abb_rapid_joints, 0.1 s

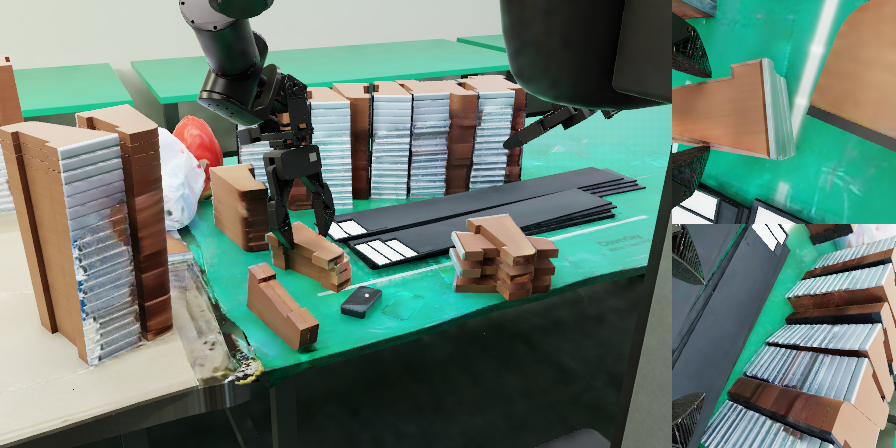R joints 4 -69 38 -119 -55 9 -14, 406 -216 169, 70 39 -60, 49 -87 0, 92. L joints -66 34 -99 -53 155 49 54, 388 220 57, -23 -7 -97, 25 -97 1, 62. Camera -537 591 524, 83 -38 -40, -42 -91 -1
T_ROB_R: MoveAbsJ [3.7,-69.3,38.1,-118.8,-54.7,8.8,-13.7], vmax, fine, tool0;
T_ROB_R: g_MoveTo 92.4;
T_ROB_L: MoveAbsJ [-66.0,33.6,-99.5,-53.2,155.4,48.8,53.7], vmax, fine, tool0;
T_ROB_L: g_MoveTo 62.2;

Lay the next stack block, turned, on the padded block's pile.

T_ROB_R: g_MoveTo 92.2;
T_ROB_L: MoveAbsJ [-66.0,33.6,-99.5,-53.0,155.5,48.9,53.6], vmax, fine, tool0;
T_ROB_L: g_MoveTo 39.9;
